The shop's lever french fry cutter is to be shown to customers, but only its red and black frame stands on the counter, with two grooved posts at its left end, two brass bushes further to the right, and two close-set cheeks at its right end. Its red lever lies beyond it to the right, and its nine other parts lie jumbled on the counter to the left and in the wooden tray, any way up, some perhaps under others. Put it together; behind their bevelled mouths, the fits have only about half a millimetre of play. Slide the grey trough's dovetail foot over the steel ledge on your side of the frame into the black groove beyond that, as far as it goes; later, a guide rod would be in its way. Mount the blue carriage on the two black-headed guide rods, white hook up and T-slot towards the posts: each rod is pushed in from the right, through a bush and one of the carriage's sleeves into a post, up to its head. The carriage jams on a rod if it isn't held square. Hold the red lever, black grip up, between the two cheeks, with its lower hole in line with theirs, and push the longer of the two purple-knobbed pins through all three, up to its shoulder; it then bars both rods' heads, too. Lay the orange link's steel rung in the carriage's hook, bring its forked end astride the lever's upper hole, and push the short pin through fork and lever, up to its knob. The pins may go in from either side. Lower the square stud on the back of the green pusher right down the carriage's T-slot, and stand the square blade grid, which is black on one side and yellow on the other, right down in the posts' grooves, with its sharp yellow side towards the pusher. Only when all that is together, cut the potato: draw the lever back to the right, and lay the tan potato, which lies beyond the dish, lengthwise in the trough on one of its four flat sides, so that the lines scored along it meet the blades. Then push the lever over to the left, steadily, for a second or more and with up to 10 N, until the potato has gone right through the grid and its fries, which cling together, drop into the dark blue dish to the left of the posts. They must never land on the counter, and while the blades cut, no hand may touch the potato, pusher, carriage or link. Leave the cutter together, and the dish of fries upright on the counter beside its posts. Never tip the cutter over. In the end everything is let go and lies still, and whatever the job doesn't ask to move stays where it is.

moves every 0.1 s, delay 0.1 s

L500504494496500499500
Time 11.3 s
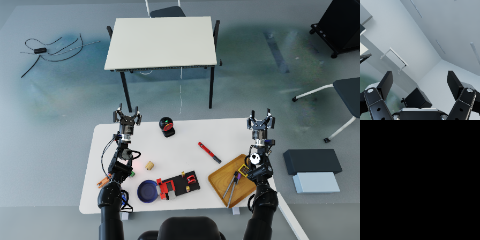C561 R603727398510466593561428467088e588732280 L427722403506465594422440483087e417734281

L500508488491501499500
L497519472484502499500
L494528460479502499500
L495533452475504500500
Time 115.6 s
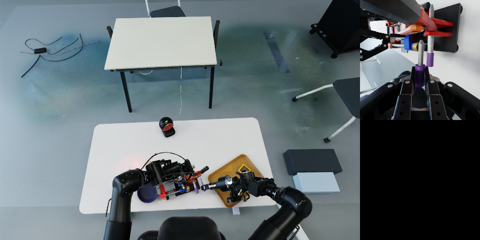C561 R526788305428569498567571522016e603699275 L499796317517598505535499406031e446693291

L502499500
L502499500
L502499500
L502499500
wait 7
R499501504499499500506 L501499500500500500506
R497501507498497499500 L501499500499500501500
R496500511
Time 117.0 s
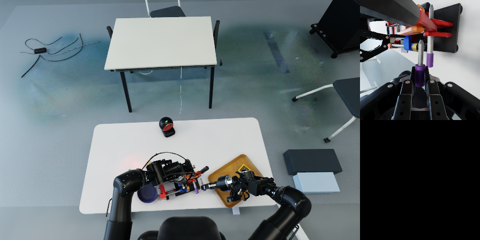C561 R525788306428569497567571522016e602699276 L499796317516599505535499406031e447692291

R495499513
R496499513
R495498514
R496497513
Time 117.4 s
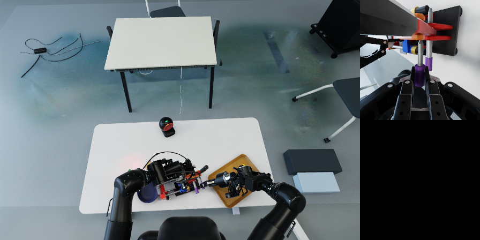C561 R524789309429570493568570522017e599700279 L499796317515599505535499406031e447693291

R497496510
R498495508 L500501497
R498495508 L500501497
R498495508 L500501497
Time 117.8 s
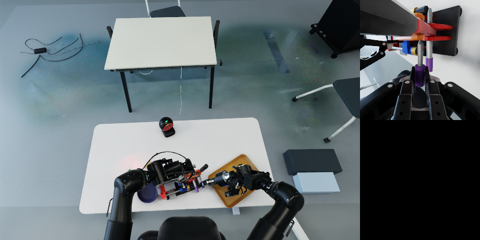C561 R524790309429570493568570522016e598700279 L499796318515599505535500406031e447692291

R498496508 L500501497
R498495508 L500501497
R498495508 L500501497
R498496508 L500501497
R498496508 L500501497
R498495508 L500501497
R498495508 L500501497
R498495508 L500501497
R500494506502502502500 L500501497
R501493504503503503500 L499502497
R499496504503502502500 L500501497
R497502502 L501499498
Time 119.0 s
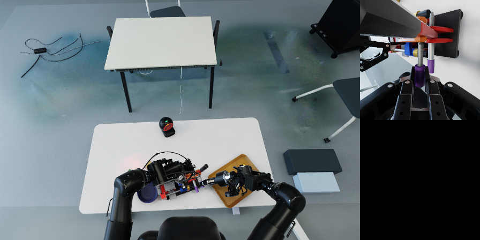C561 R524788311427569497566571523016e599700279 L499796318516599505535500406031e447692291

R499504501 L500500497
R503502502 L499500497
R501498502 L500501498
R497496501 L501502498
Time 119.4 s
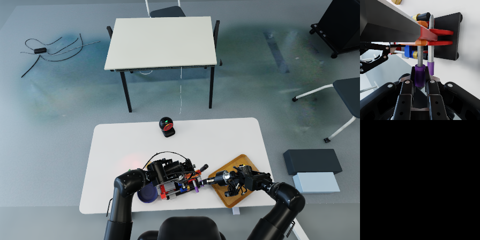C561 R523789311427569497566571523016e599701279 L499795318516599505535499406031e447692291

R498498502 L501502498
R500500502 L500501497e495504501
L500501497e495504501
L500501497
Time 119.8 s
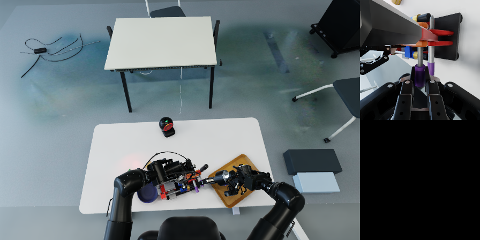C561 R523788312428569496567571522016e599701279 L499795318515599505535500406031e447693291

L500501498
L500501498
L500501498
L500501498
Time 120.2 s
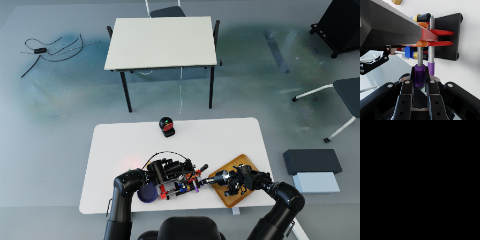C561 R523788312428569496567571522016e598701279 L499795318516599505535499406031e446693291

L500501498
L500501498
L500501498
L500501498
L500501498
L500501498
L500501498
R499500505 L500501498
R498500509 L500501498
R496499512 L500501497
R495498515500500500500 L500501498
R495497516 L501501497
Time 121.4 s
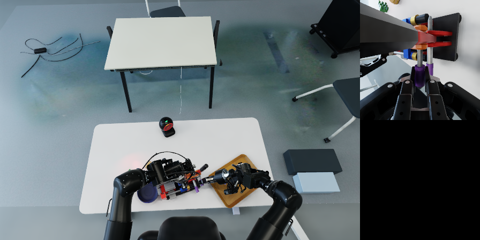C561 R523789314428570494567571521016e597702281 L498796318515599505535500406031e446693291

R495497515 L502500498
R496496513 L502500497
R497496511 L502500496
R498495509 L502500495
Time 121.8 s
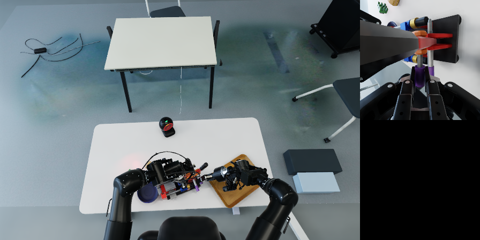C561 R522790316429570493567571521016e595703282 L498796319515599506536500407031e446693291

R498495508 L502500495
R498496505 L502500495
R498497504 L502501495
R498497504 L502501495
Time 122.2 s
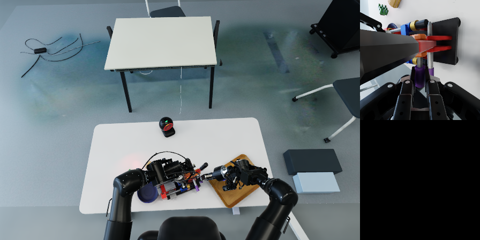C561 R522789317429570494567571522016e594703283 L498796319515599506536500407031e446693291

R498496504 L502500495
R498497504 L502500495
R498497504 L502501495
R498497504 L502501495
R498497504 L502500495
R498497504 L502500495
R498497504 L502501495
R501495504501496501500 L502501495
R505494504500492501500 L501502495
R500498503500494500500 L502501495
R494503501 L502499495
R497504499 L501499495
